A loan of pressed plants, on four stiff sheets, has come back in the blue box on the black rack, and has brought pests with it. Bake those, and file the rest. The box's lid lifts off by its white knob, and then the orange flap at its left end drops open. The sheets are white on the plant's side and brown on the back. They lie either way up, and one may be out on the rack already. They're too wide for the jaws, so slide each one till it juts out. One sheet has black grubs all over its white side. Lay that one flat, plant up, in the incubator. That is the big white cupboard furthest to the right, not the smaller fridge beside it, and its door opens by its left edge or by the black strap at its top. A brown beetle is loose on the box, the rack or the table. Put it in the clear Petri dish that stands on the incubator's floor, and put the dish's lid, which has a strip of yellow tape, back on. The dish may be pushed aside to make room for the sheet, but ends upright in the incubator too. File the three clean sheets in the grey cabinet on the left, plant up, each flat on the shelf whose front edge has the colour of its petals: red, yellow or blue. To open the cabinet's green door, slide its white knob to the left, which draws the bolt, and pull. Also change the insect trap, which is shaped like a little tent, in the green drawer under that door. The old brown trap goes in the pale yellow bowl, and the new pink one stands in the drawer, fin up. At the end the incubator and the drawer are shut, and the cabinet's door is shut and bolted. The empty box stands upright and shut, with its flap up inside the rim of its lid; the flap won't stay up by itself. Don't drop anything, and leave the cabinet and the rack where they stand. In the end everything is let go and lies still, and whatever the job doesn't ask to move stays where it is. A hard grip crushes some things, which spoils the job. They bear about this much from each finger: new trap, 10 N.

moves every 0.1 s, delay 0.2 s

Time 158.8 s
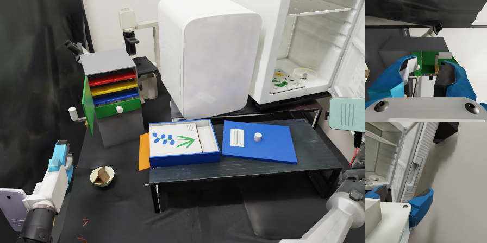C538 R634589384565487575568466435109 L417629387482500598499400500040

R496492500501499497500
R498495500
R499497500
hold
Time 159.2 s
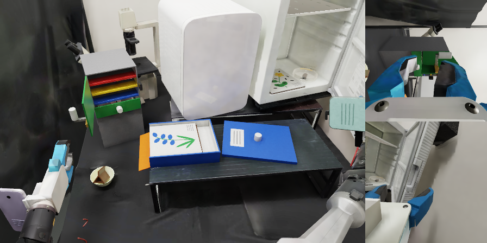C538 R633588384564485576568464436109 L417629387482500598499400500040

hold
hold
R506499509501500502500
R512498518
R515497529500499502500
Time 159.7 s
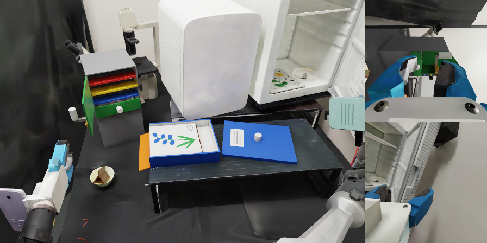C538 R634586384564484575568465435109 L417629387482500598499400500040

R516501536500498501500
R511501537
R507500535500498500500
R493496524
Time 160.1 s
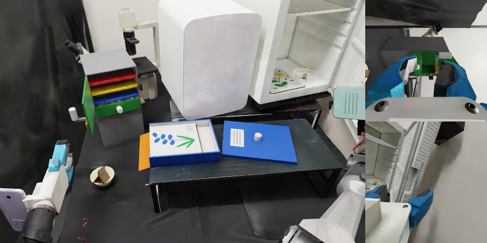C538 R639588395563486577570467437109 L417629387482500598499400500040

R481496514502499501500
R473498508
R469499507501499501500
R463501509500498501500
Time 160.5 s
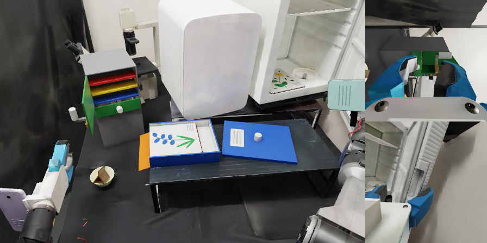C538 R636587402562486577571469437110 L417629387482500598499400500040

R459503509500497502500
R451503513500493503500
R446503517501489504500
R441500523503483507500
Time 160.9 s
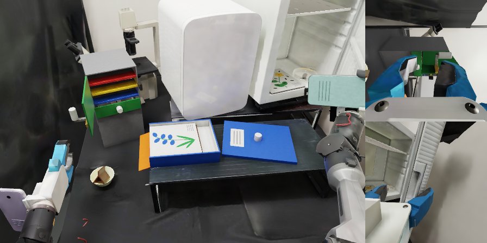C538 R622586406559485579574472439110 L417629387482500598499400500040

R437497528505478510500
R439494532506476512500
R441493535505475512500
R449495535503477510500
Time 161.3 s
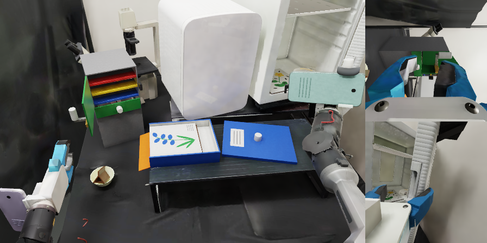C538 R605584414545485588587484453110 L417629387482500598499400500040

R455498534502479509500
R464500533501482507500
R469500533500484506500
R474501536499485504500
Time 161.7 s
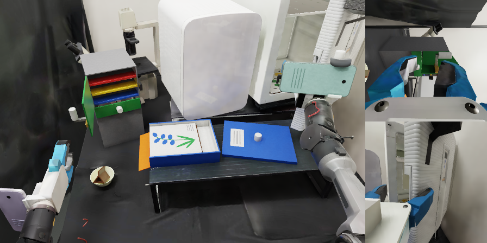C538 R591582426526484595596497473110 L417629387482500598499400500040

R477503539499486502500
R480504536499489501500
R480503530499491500500
R484500523500494499500
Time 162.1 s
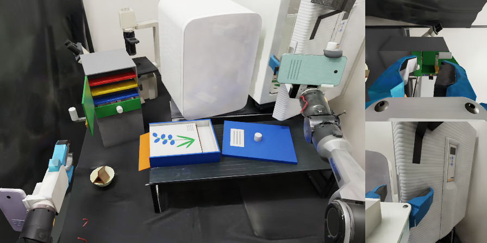C538 R585582439512485598599500488110 L417629387482500598499400500040

R485498519500496500500
R487497516
R488498514
R492499509
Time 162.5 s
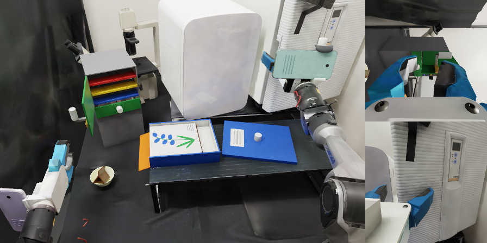C538 R582583446508486599600500492110 L417629387482500598499400500040

R495501504
R496501502
R496501502
R496501502
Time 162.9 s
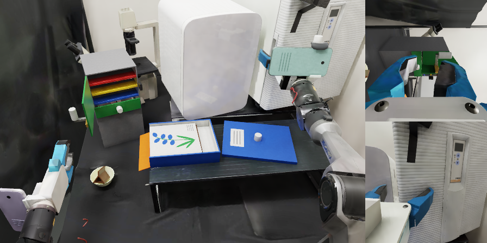C538 R581582448508486599600500492110 L417629387482500598499400500040

R496501502
R496501502
R496501502
R498505482500498499460 L512502498503502499500
R500510462500497499460 L523503497507504498500
R495515449499496498460 L530506496509506498500
R494515444498496496460 L531502495510506499500
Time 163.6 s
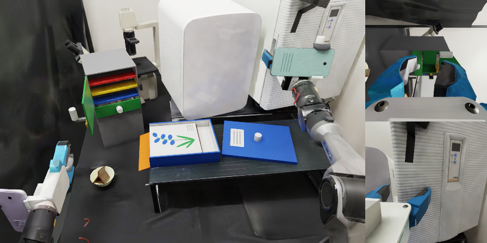C538 R582584444508486599600501492077 L420631387484499599498400498040

R482520453494497487460 L531499494510505500500
R470527462491498480460 L531499494508505501500
R459536472487497470470 L529500494506504502500
R456544477483497465487 L528501494504504502500
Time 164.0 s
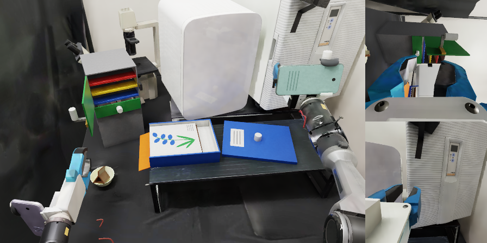C538 R576587427502489599599490496013 L433634385492491599495401491040

R456546480482494463500 L528502494501504503500
R458546480482493461500 L527503494498504503500
R461539481484490461500 L526504494495504503500
R464535481485487461500 L526506495492504502500
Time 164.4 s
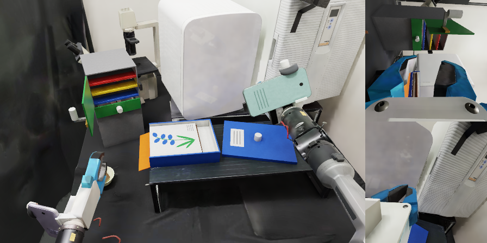C538 R559601421493510599588454511000 L445636383501490600498401490040

R464535481485485462500 L527504495488504501500
R462538482483483463500 L529504495485504501500
R464540483483482464500 L518503496489502501500
R465539483484481464500 L508502498494501501500
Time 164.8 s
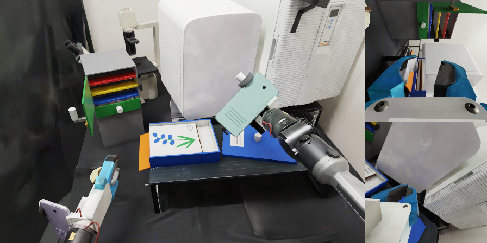C538 R545611416484531594559426534000 L455638381508501600498400502040

R466538483484480464500 L505502510499497501500
R467537483485479465500 L508499521501495500500
R469536482485477465500 L511496529503493499500
R469536482485476466500 L514492531504494499500
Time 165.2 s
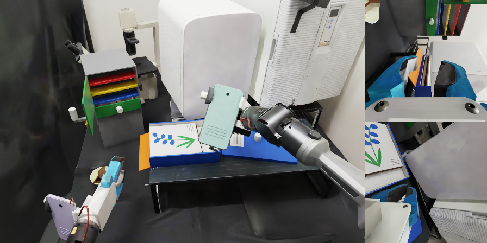C538 R531621411479554582518420557000 L456641383504509600501400509040

R482526486489483476500 L515491531505494499500
R494516490494491487500 L515492531505494499500
R503508494497498494500 L510492521505496499500
R505504497499500497500 L507492511503499499500
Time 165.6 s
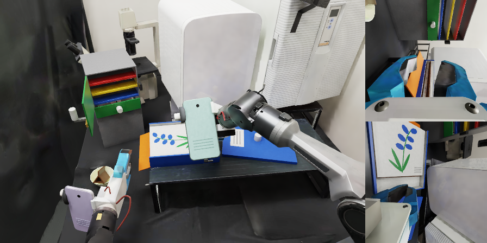C538 R522629407479569569484428567000 L460643393495508600501400508040

R505503498 L504491504503500499500
R505504498 L504492503
R505504498 L504493502
R504503499 L504493502
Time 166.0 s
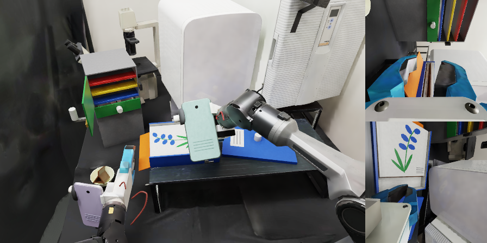C538 R523629407480570569483428568000 L461643396493507600500400507040

R503502499 L504493501
R502502499 L502496501
R501502499 L501498501
hold
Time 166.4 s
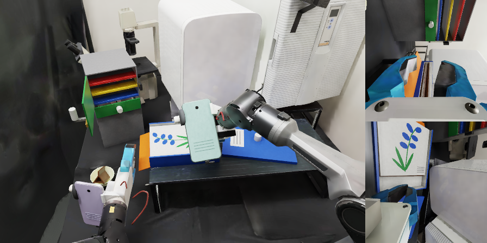C538 R523630407481570569482429568000 L461641396493505600500400505040

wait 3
R495507509
R490514519
R486519524
R486521526
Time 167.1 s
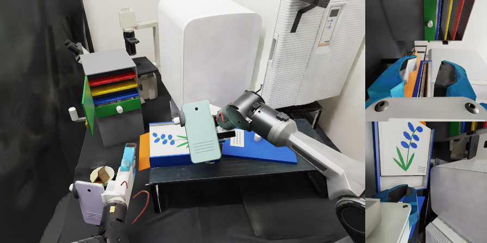C538 R522632408481571568481429568000 L462641396494505600500400505040

R491516520
R495512513
R498506508
R499502506
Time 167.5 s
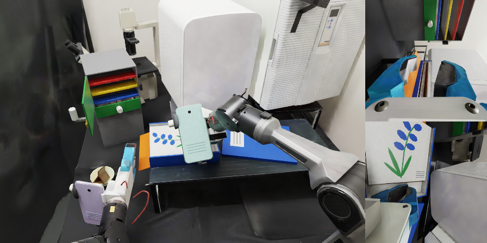C538 R519638413481571568481430569000 L462641396494505600500400505040

R500501505
R500500504
R494500503
R488500502
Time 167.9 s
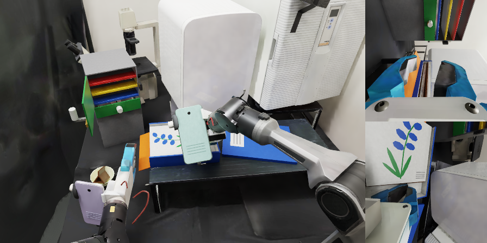C538 R519639414481571568481429568000 L462641396494505600500400505040

R483499500
R480497499
R476497498
R470498497
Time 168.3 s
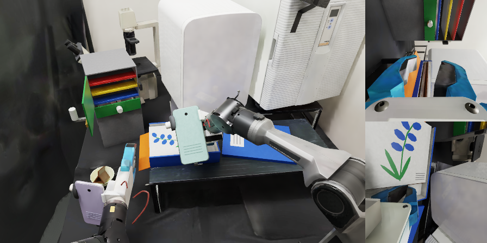C538 R517640415482571569481429568000 L462641396494505600500400505040

R465498495
R462498494
R465497494
R468497495
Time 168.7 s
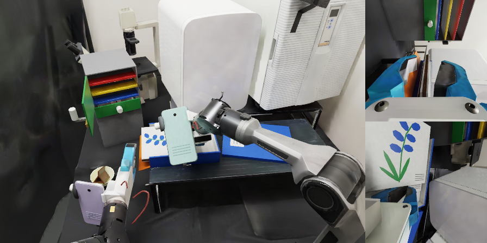C538 R508640414483571569481429568000 L462641396494505600500400505040

R479497496
R488498497
R494498498
R495498498
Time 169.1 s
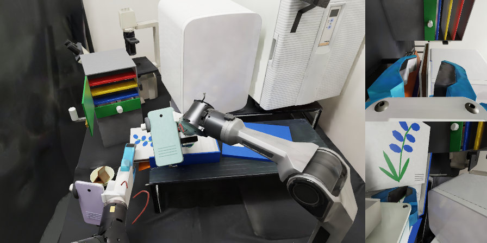C538 R501640414482570569481429568000 L462641396494505600500400505040

R495498498
R495498498
R495498498
R496498498
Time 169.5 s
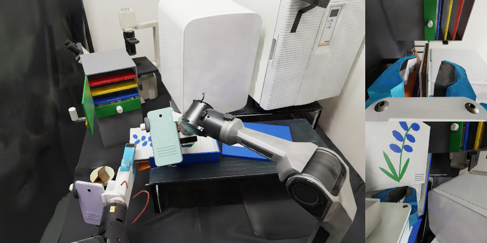C538 R501640414483570569481429568000 L462641396494505600500400505040

R497499499
R498499499
hold
hold
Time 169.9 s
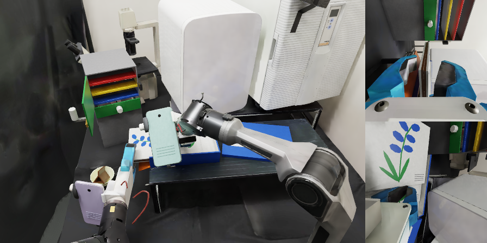C538 R500639413482570569481429568000 L462641396494505600500400505040

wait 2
L500500500500500500460
L500500500500500500460
L500500500500500500476
L500500500500500500491
L500500500500500500491
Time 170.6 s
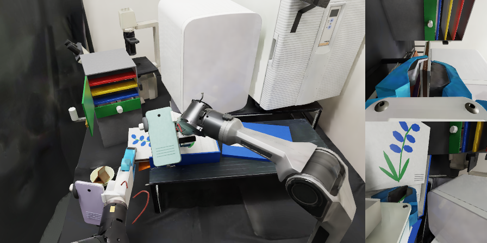C538 R500639413482570569481429568000 L462641396494505600500400505010

L500500500500500500491
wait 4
L500500500500500500531
L500500500500500500531
L500500500500500500522
hold
hold
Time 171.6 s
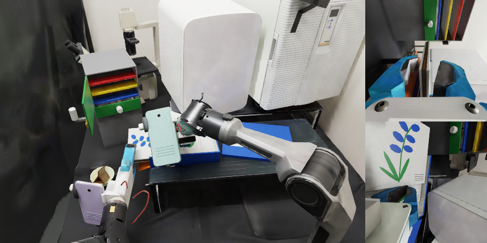C538 R500639413482570569482429568000 L462641396494505600500400505040

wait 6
R504491499 L496501491
R507481497 L492501483
R516477495 L485502480
R524475493 L477503481
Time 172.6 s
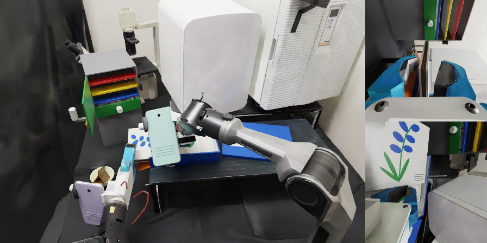C538 R499638413481571568482429568000 L462641394495505600499400505040

R540482491 L469502490
R553489490 L465502498
R560496489 L474503505502502503500
R559497489 L488503507505506504500
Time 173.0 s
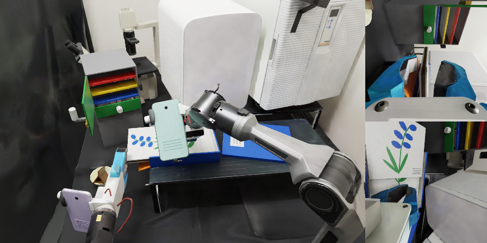C538 R508631410480570569483429568000 L452640391492504600498400504040

R538497493 L499502509506508502500
R519498497 L503501511505509501500
R506499500 L504501512503510499500
R504500501 L505504512500510498500
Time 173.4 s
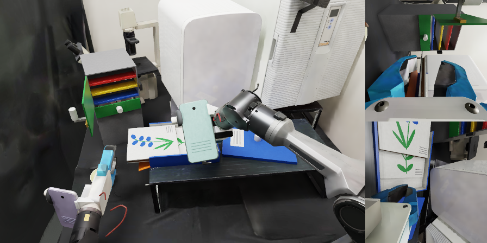C538 R522630406481571568482429568000 L447639394497496600501400496040

R504500501 L505507512496511498500
R504500501 L504504512495510498500
R503500501 L503502513494510499500
R502499501 L503502512493510501500
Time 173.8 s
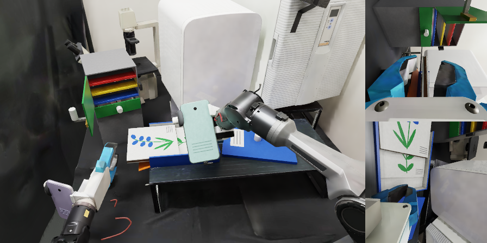C538 R522630406481571568482429568000 L447641399507499600500400499040

L502503508494507500500
L502503503496504500500
L501503501
L499502500
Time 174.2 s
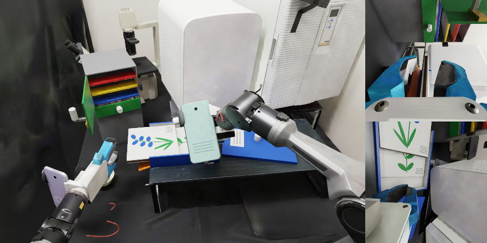C538 R523630406481570568482429568000 L448641402516505599501400505040

L498501500
L497500501
L498500501
hold
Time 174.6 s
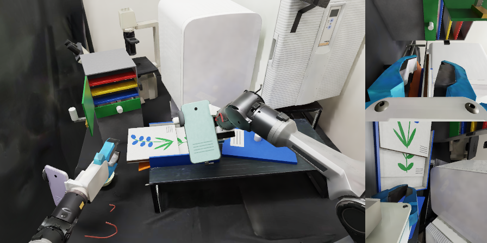C538 R523630406481570568482429568000 L448641402516506598501400506040

hold
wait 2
L502499500500500499460
L505499501500500500460
L508499501501500500476
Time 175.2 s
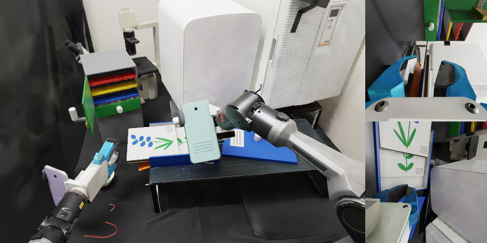C538 R523630406481570568482429568000 L448641402516506599501400506024

L510498501
L513499501
L515501501
L519503502
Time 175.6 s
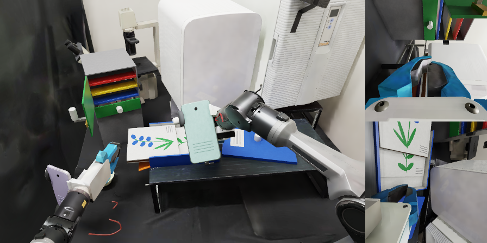C538 R523630406481570568482429568000 L451640403516505599500400505000

L521504502
L522503503499499500500
L523502503
L526501503
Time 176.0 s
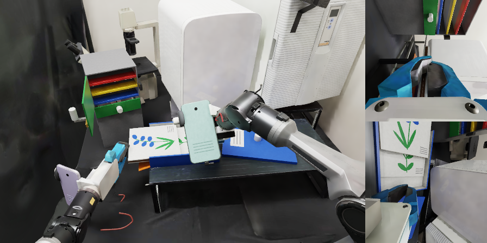C538 R523630406481570568482429568000 L457641403516505599499400505000

L527501502
L517500498
L506498494
L495498489
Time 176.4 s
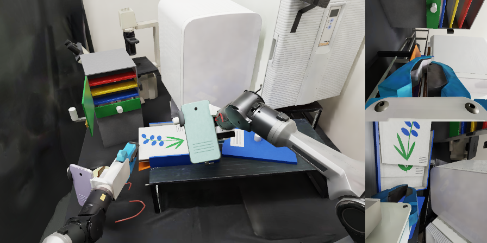C538 R523630406481570568482429568000 L465642404515507599499400507000

L488497484
L490499487
L496500492
L501500495
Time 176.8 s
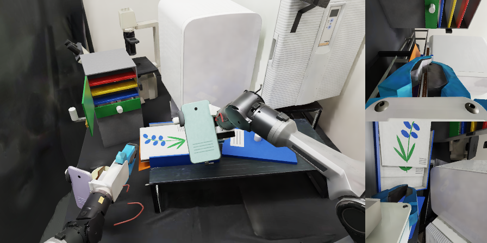C538 R523630406481570568482429568000 L461641401515506599500400506000

L501500496
L501500496
L502500497
L501500498
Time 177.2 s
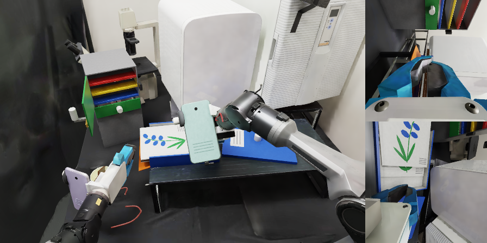C538 R523630406481570568482429568000 L462641400515506599500400506000

L500499499
hold
hold
hold
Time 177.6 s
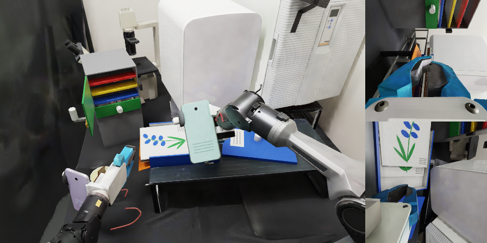C538 R523630406481570568482429568000 L462642400516506599501400506000

hold
L500499500500500500536
L500499500500500500536
L500500500500500500525
L500500500500500500505
hold
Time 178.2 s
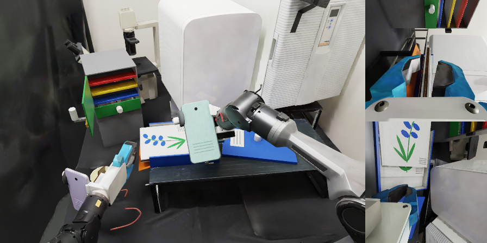C538 R523630406481570568482429568000 L462641400516506599501400506036

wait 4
L500500497502497499500
L500500495503493497500
L497500493503489498500
L492501494502486500500
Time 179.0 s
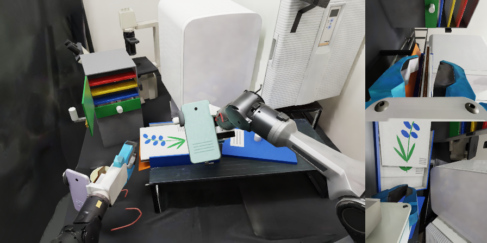C538 R523630406481570568482429568000 L464641398515504599499400504036

L490503494499484502500
L490504494496482503500
L491502497496487502500
L492501499498492502500
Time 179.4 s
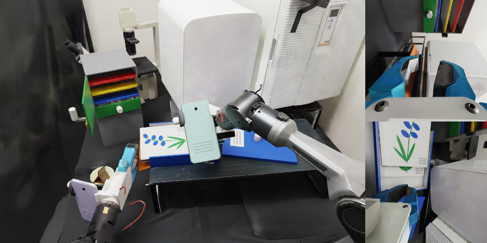C538 R523630406481570568482429568000 L463641396501503600498400503036

L495501500499496502500
hold
hold
hold
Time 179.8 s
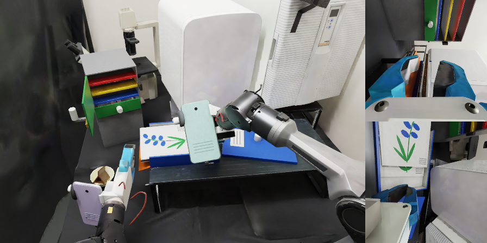C538 R523630406481570568482429568000 L461641396494505600498400505036

hold
hold
hold
hold
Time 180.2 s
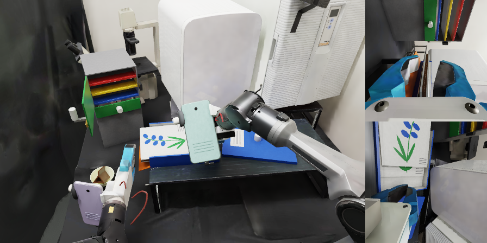C538 R523630406481570568482429568000 L461641396494505600499400505036

hold
R488506508
R476513516
R467518521
R463520522
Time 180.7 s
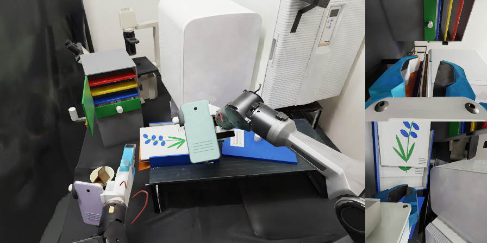C538 R521631408482570569482429568000 L461641396494505600500400505036

R474517515
R485514509
R493509504
R496507501
